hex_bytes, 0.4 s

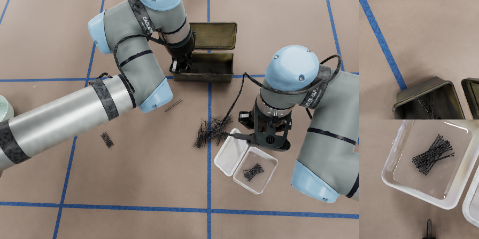R 149 693 248, 0 100 0, -98 0 21, 7. L -44 654 454, 10 99 14, 40 -17 90, 15. Camera 706, -10 92 39, 99 10 0

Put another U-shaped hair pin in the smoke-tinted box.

7FE8047D87FF800807FFF8007FB7D48017FF809D20
